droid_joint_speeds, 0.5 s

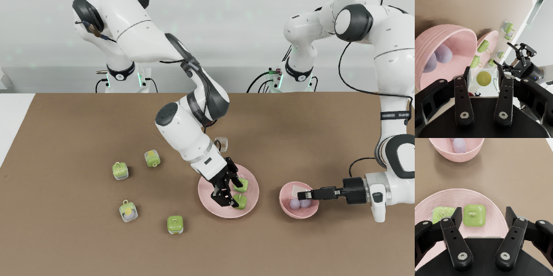R joints 17 37 17 -91 29 156 -70, 675 54 90, 26 57 -78, 95 -28 11, 68. L joints 11 43 -13 -80 -56 98 5, 687 241 108, -10 -91 -41, 40 -42 82, 44. Camera 1042 -65 880, -59 3 -81, 3 100 2

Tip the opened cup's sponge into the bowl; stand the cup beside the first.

[-0.14, -0.01, -0.03, 0.15, -0.10, -0.41, -0.16, 0.22, -0.04, -0.24, 0.02, -0.42, -0.13, 0.13, -0.36, 0.77]
